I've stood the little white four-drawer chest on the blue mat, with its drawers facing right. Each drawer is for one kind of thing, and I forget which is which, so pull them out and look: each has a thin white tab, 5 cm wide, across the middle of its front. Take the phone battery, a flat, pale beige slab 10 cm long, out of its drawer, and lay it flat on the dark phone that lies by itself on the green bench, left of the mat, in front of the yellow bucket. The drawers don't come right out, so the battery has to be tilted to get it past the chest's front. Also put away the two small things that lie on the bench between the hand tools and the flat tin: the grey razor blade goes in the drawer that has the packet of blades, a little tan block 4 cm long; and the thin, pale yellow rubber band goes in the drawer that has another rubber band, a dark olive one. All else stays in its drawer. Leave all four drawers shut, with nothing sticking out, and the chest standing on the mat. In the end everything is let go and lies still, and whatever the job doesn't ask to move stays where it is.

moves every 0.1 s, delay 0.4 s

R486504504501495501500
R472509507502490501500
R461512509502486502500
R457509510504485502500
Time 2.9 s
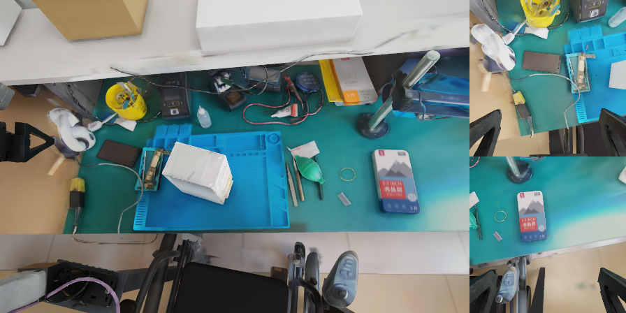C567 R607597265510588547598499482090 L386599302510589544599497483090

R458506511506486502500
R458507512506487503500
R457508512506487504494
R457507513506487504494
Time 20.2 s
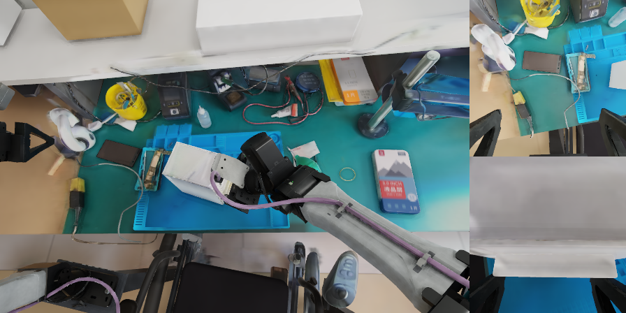C567 R482648291434573520530502595076 L386599302510589544599497483090

R498498500500499501491
R498498500500499501491
R498498500500499501491
R506498499
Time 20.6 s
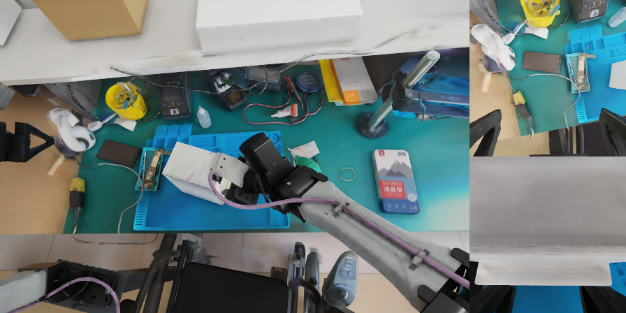C567 R482649292435573521532501595055 L386599302510589544599497483090

R514498498
R527498494
R537498488
R536498488
R535498489
R531498490
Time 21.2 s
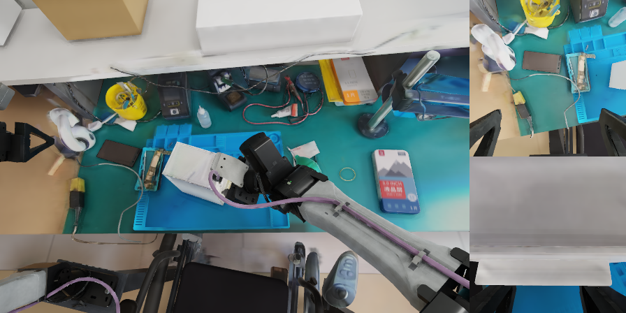C567 R482649292435573521532501595055 L386599302510589544599497483090

R532498489
R530498490
R525498491
R522498492
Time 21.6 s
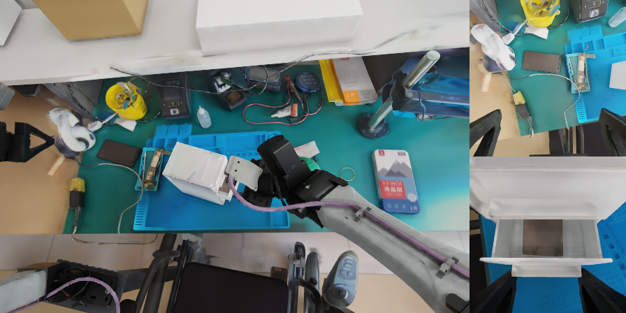C567 R490649290434572521531501595055 L386599302510589544599497483090

R520498492
R520498492
R520498491
R520498491
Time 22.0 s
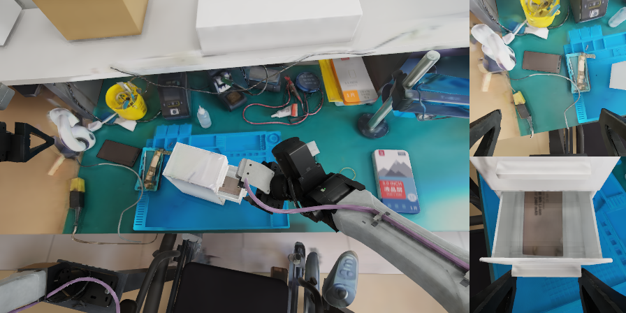C567 R496649288434572520530501595055 L386599302510589544599497483090

R519498492
R515497493
R513497493
R512497494
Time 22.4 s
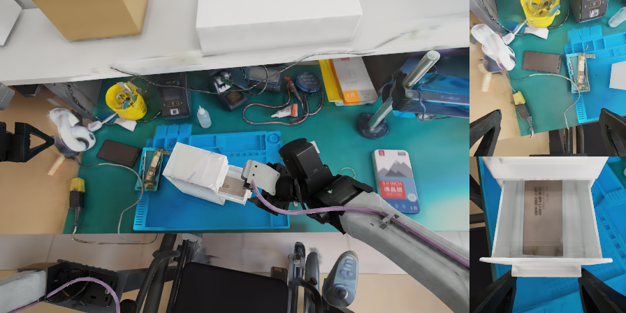C567 R499649287434572520530501595055 L386599302510589544599497483090

R512497494
R511497494
R511497494
R509497495
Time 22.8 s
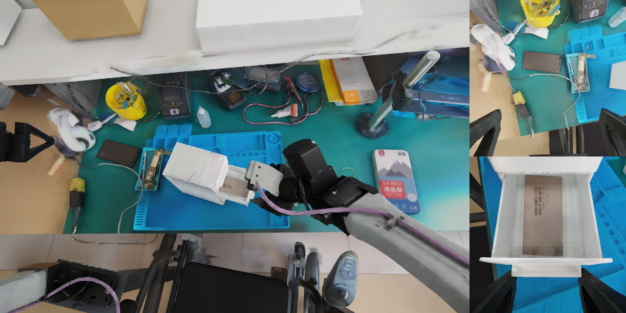C567 R500649287434572520530501595055 L386599302510589544599497483090

R505497496
R502497497
R500498498
R499498498
R499498498
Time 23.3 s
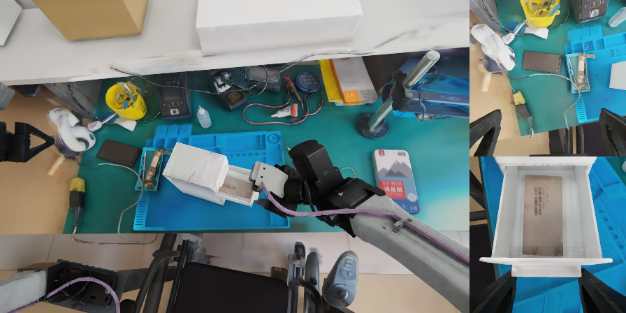C567 R503649286434572520530501595055 L386599302510589544599497483090

R499499499
R498499499
R498499499
hold
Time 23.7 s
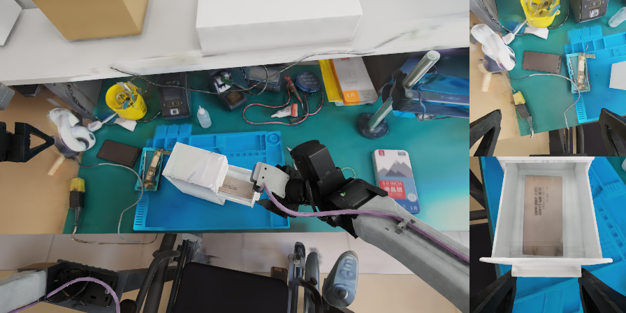C567 R504648286434572520530501595055 L386599302510589544599497483090

hold
R499499500500501501522 L515503498500507501500
R499499500500501501522 L530505497500515503500
R499500500500500500515 L528506497500514503500
R500505501 L530506496501516503492
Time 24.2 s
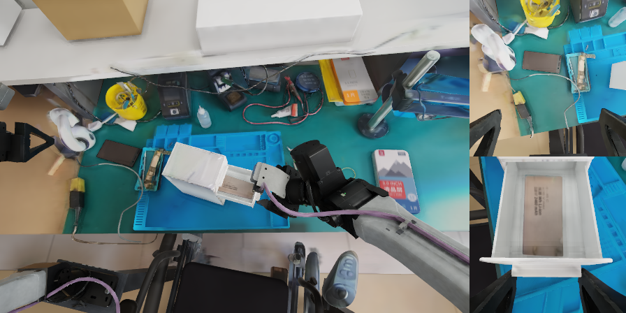C567 R504648286434573520530501595055 L386599302510589544599497483090

R501507501 L532507497501518504492
R501507501 L527505497501516504495
R501507501 L531505497502518504495
R500507500 L533508498501519504495
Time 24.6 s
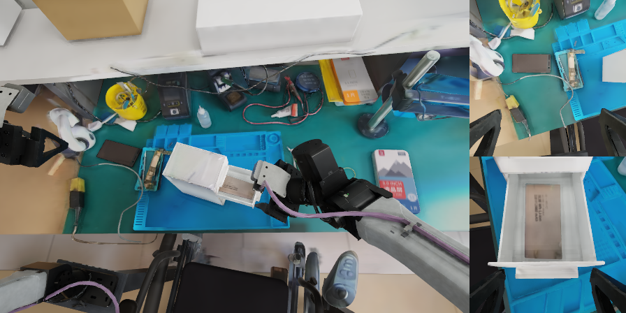C567 R504646286433571521532502595076 L394600301514590542596498472088

R500507500 L528508499501515504500
R510500497500499500500 L531509499500517504495
R521492494 L534510499500518505495
R520490493 L528509499500516504500
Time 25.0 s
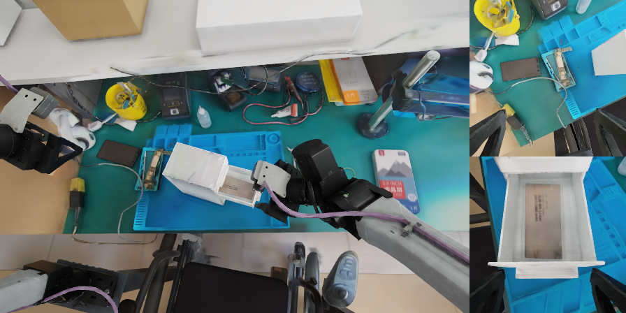C567 R504646286433571521532502595076 L404601300518590540589502455079

R528485490502500505500 L531508499501517504500
R532483487504499509500 L533506499502518503500
R529486486504499509500 L529505500502516503500
R529485489506499512500 L531505500501517503492
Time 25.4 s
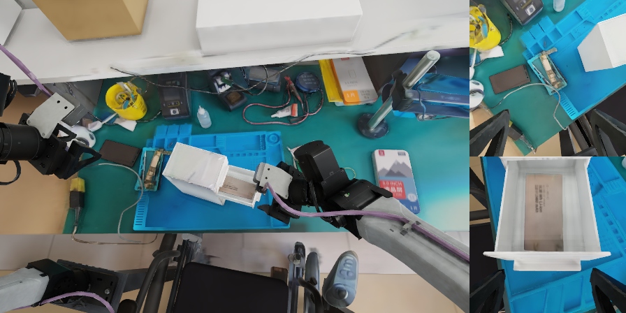C567 R506648285434573520531502595076 L415604299522591535579504439074

R528484490508498514500 L531502501502517503492
R528486488508497515500 L531500501502517502495
R531485489509497515500 L534501499503518502495
R531484488510496516500 L535502499503519502495
